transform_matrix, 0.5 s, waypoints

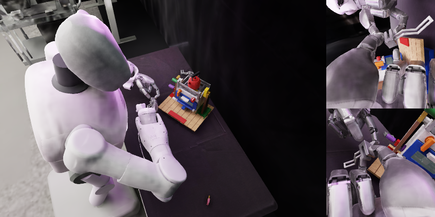R 341 102 108, 42 91 -3, 35 -13 93, 14, tips -46 -82 193, -45 -105 193, -27 -77 96, -7 -80 91, 11 -88 81. L 347 133 115, -12 -96 -25, 82 5 -57, 32, tips -50 75 194, -49 117 195, -27 77 97, -6 80 92, 12 87 83. Camera 120 -559 1063, 22 52 -83, 92 -40 -1
right matrix: -0.838 0.351 0.418 0.341 0.397 -0.132 0.908 0.102 0.374 0.927 -0.029 0.108; gripper: 0.014; thumb: -0.046 -0.082 0.193; index: -0.045 -0.105 0.193; middle: -0.027 -0.077 0.096; ring: -0.007 -0.080 0.091; little: 0.011 -0.088 0.081
left matrix: -0.556 0.823 -0.117 0.347 0.274 0.048 -0.961 0.133 -0.785 -0.567 -0.252 0.115; gripper: 0.032; thumb: -0.050 0.075 0.194; index: -0.049 0.117 0.195; middle: -0.027 0.077 0.097; ring: -0.006 0.080 0.092; little: 0.012 0.087 0.083

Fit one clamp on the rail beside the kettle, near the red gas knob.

right matrix: -0.838 0.352 0.417 0.341 0.397 -0.132 0.908 0.102 0.375 0.927 -0.029 0.108; gripper: 0.000; thumb: -0.047 -0.082 0.193; middle: -0.027 -0.077 0.097
left matrix: -0.555 0.823 -0.117 0.347 0.269 0.045 -0.962 0.125 -0.787 -0.566 -0.246 0.113; gripper: 0.028; thumb: -0.049 0.076 0.193; index: -0.048 0.114 0.194
